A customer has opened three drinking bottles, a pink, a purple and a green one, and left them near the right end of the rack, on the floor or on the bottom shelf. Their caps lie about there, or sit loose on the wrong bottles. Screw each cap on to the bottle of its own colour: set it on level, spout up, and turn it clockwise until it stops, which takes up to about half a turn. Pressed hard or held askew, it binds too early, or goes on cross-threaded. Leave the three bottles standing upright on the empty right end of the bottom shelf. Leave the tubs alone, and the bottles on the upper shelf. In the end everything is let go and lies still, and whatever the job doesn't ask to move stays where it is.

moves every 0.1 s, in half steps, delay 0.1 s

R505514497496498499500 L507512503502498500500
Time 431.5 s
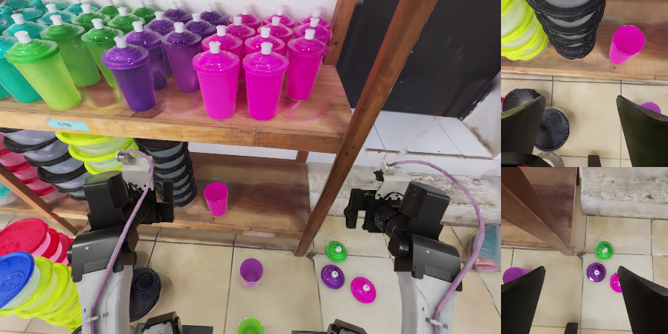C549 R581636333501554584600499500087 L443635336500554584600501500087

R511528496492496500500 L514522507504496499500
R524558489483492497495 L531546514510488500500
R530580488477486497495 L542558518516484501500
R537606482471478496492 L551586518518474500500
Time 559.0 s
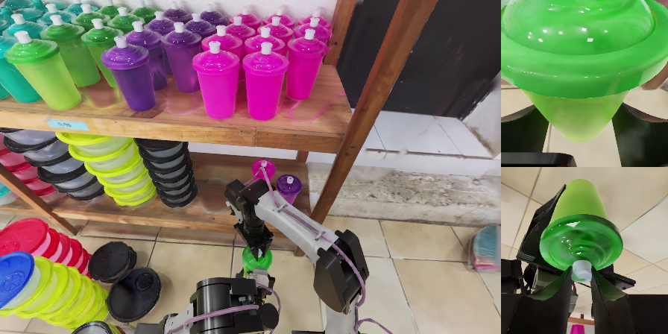C549 R514681317498600491585506552020 L512709319507512599600503492068

R504520497498486498490
R502520500497486496490
R502518500495486497490
R504518501495486497490
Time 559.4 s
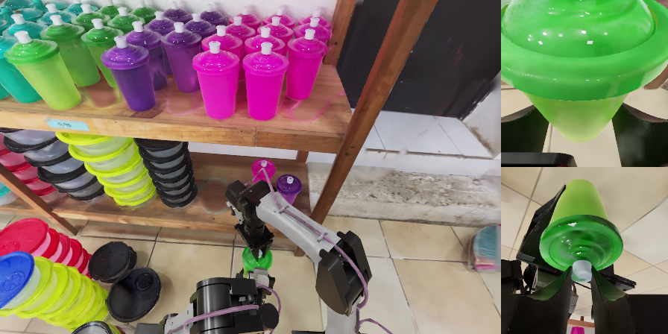C549 R514681316498600492585506552020 L512709319507512599600504492068

R504520501495486497490
R502520500495486497490
R502520500495486497490
R502518500495486497490
R504508501495486497490
R505498503495486497490
R501498504498486498525
R499500504498486498525
R497504507500486498518
R496504511500486500500 L508510498498506500490
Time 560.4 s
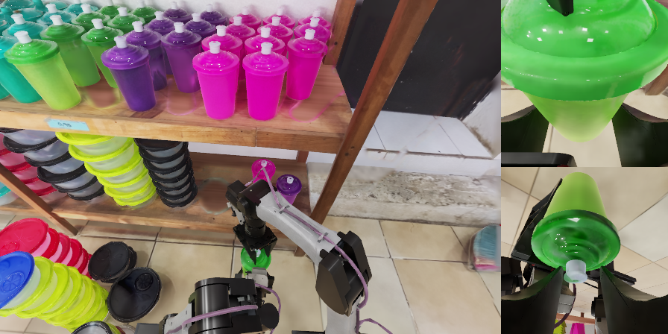C549 R515680315499599490585506552044 L511707320504510599600502496068

R496504511500486500500 L508510498496508501490
R497506513502486500500 L506512499497508505490
R495496517502486500500 L504512497497506505490
R496486519502486500500 L502514498497506507490
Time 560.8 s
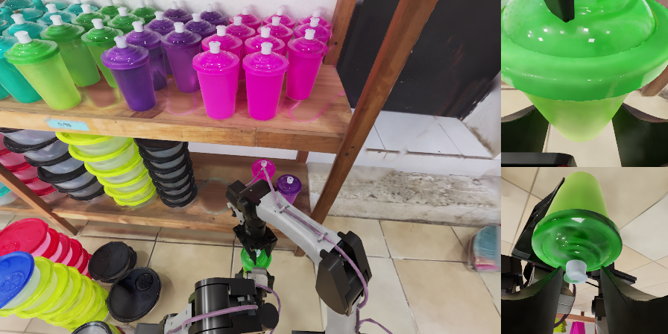C549 R515680315499599489585506552044 L512707320505510599600499495068

R495466526502486502500 L502512498497506507490
R494446530505488503500 L500512498497504507490
R526440519512488508500 L500512498497504507490
R558444506519490512500 L498512498497504507490
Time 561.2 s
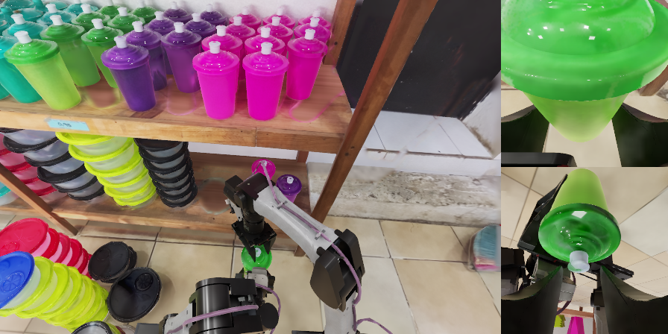C549 R514675316501599488585506553044 L512707320506510599600499494068

R596442499528490519500 L494502511499500504490
R614432499538488527500 L491490526501498504490
R608424500537488523500 L483470555501492504490
R596424501532486518500 L479458574502490508490
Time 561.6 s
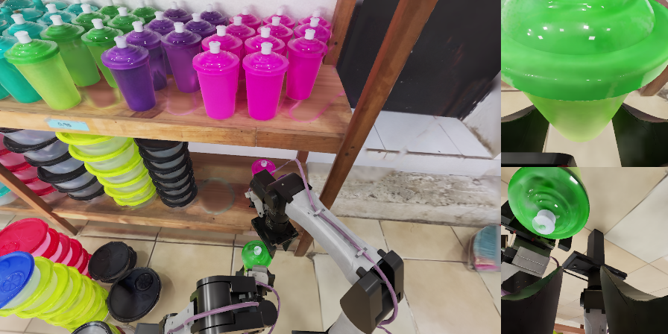C549 R532666316489599504586507550044 L511707323504511599600501496068

R570446502525482511500 L477434599501488504490
R557466498518482509500 L483412614502490500490
R534482495509482504500 L490412631503490495490
R515488495505482503500 L498422637505490495490
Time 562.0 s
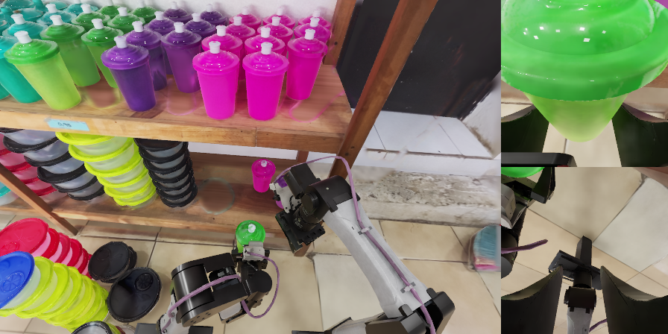C549 R542659317485598515586505551044 L504698341492512599600506508068

R503492495503484504500 L506448646507488494490
R501492496503486504500 L508464649509486494490
R501492496503488504500 L510496649508484498490
R499492496503488504500 L507516644509482502490
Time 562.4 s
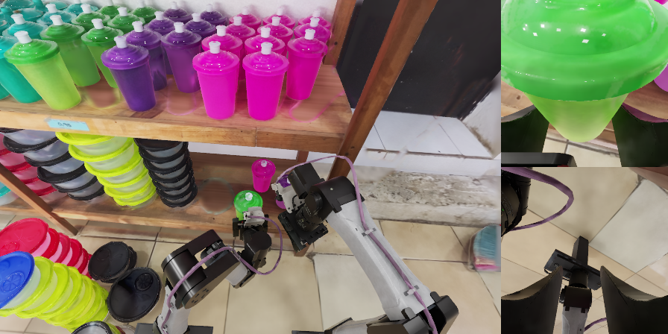C549 R542659317485598514584505553044 L504692366480508598598502520068

R499492496503490504500 L505532611506486501490
R499494496503494504500 L503540583506490501490
R500496498 L501540547506494499490
L501538526
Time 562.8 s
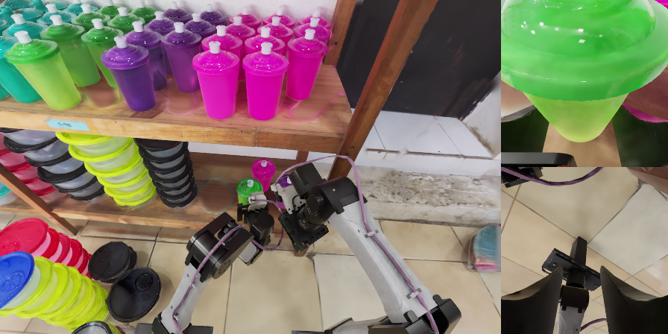C549 R542658316483597515582506557044 L504701381473506596596503527068

L501524514
L500510512
L500500512
L498500511
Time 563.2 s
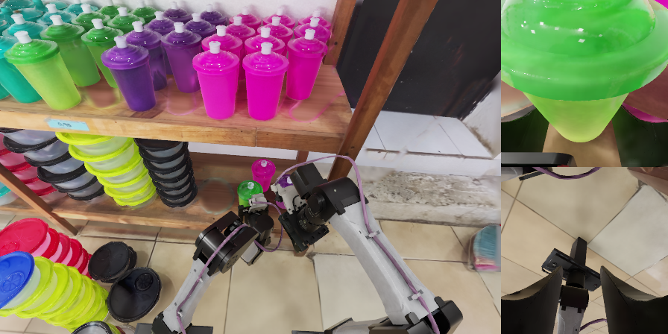C549 R542658316483597515582506557044 L505704382473505596596503527068

L498500509
L498500509
L498500509
L497500507
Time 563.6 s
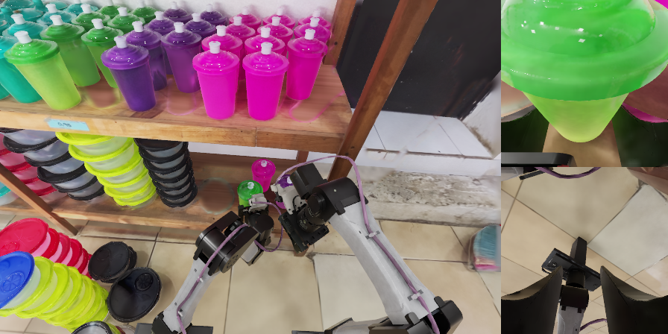C549 R542658316483597515582506557044 L505704382473505596596502527068

L499500504
hold
hold
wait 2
L500500500500500500520
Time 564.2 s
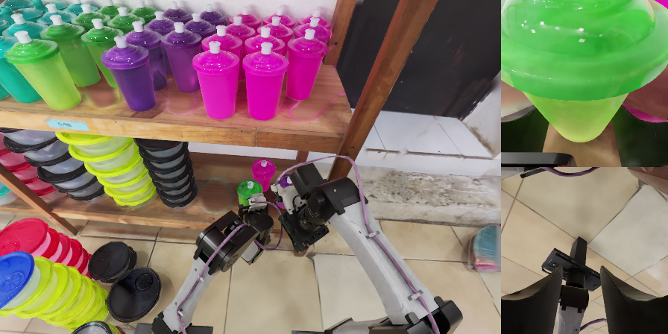C549 R542658316483597515582506557044 L505704383473505596596502527068

L500500500500500500520
L500500500500500500517
hold
hold
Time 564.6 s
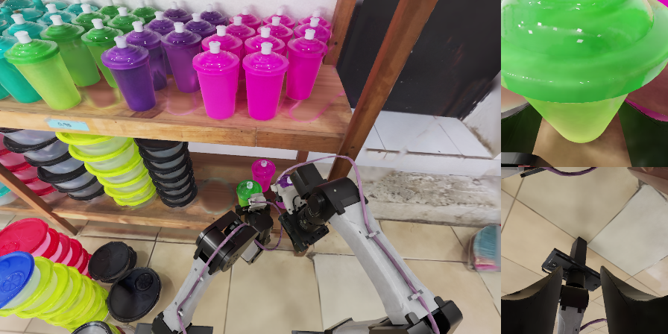C549 R542658316483597515582506557044 L504705383472505596596502527087

hold
hold
L505496487
L509494474
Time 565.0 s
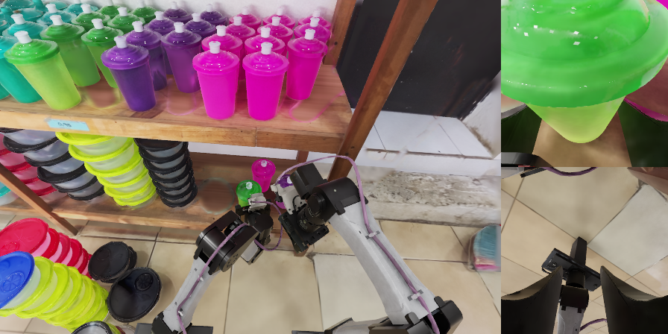C549 R542658316483597515582506557044 L504705383472505596596502527087

L515490446
L520484420498500498500
L524474401489500496500
L525450403483496489500
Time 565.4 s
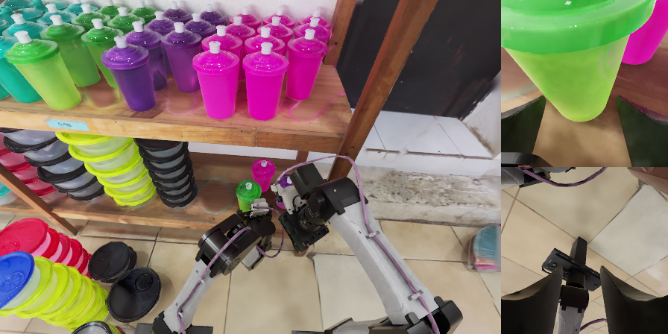C549 R542658316483597515582506557044 L507707374475510596597508525087

L514442430488494482500
L509444453496492472500
L499462474501492477500
L500474482505494483500
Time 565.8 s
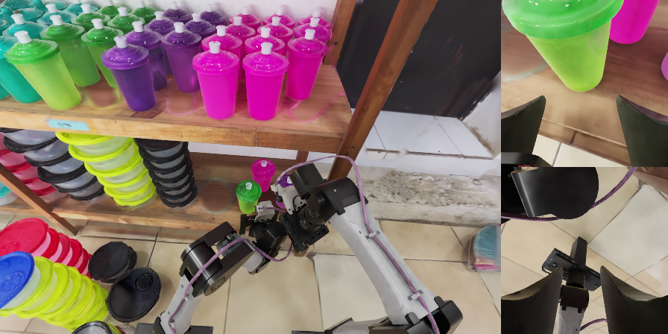C549 R542658316483597515582506557044 L509702366474521594596508525087

L501478485506496489500
L501478485505496493500
L501478485505496493500
L501476485507498494500
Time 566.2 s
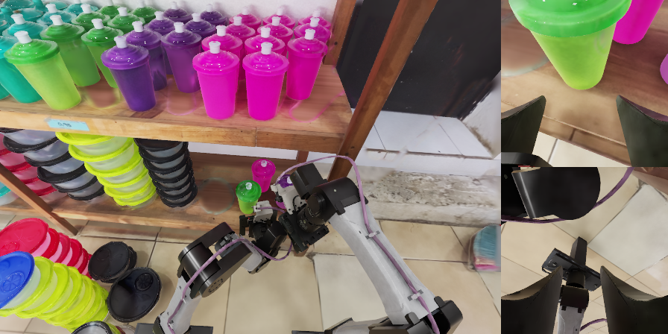C549 R542658316483597515582506557044 L509702366473521594596505526087

L500478490505498495500
L494490491
L493502493
L495504495
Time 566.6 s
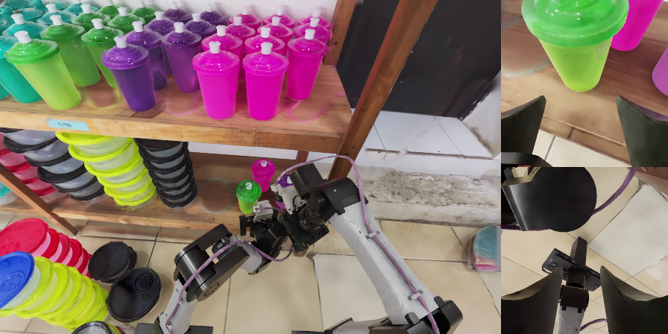C549 R542658316483597515582506557044 L509699365473519594596501527087

L497504496
hold
hold
hold
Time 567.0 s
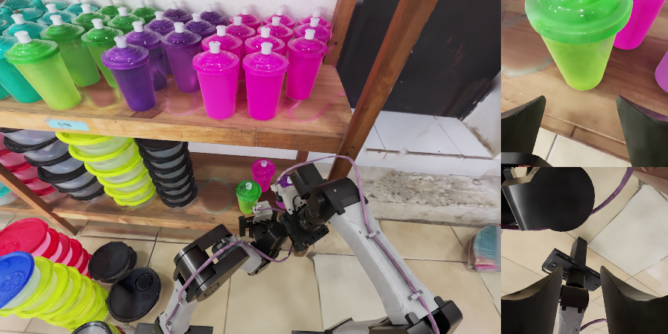C549 R542658316483597515582506557044 L509699364473519594596502528087

hold
hold
hold
hold
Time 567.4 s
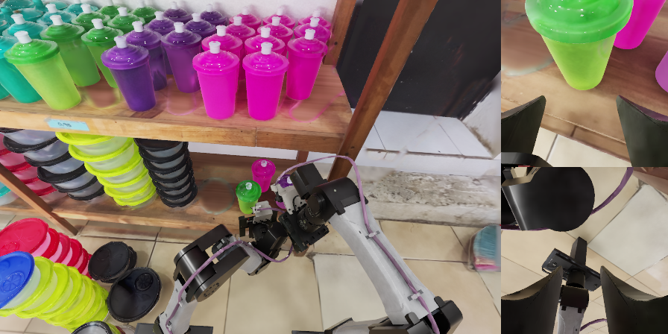C549 R542658316483597515582506557044 L509699364473520594596502527087

hold
hold
hold
hold
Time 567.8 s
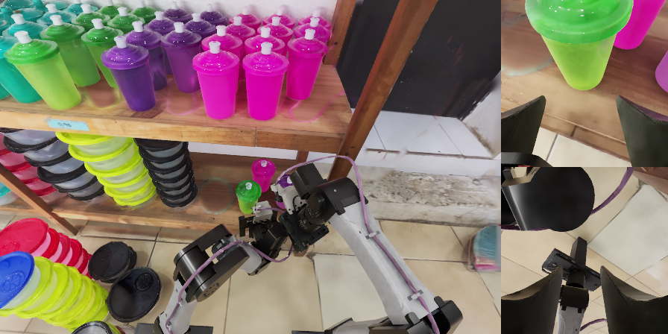C549 R542658316483597515582506557044 L509699364473520594596502527087

hold
hold
hold
hold
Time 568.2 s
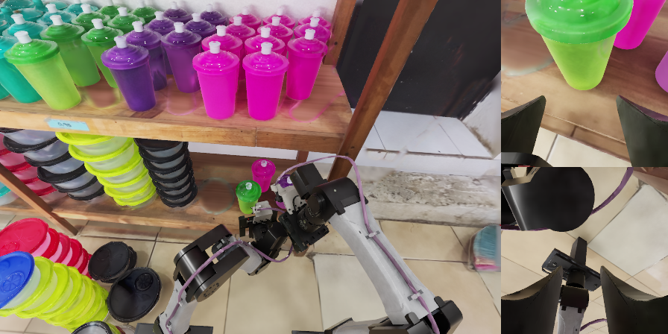C549 R542658316483597515582506557044 L509699364473520594596502527087

done
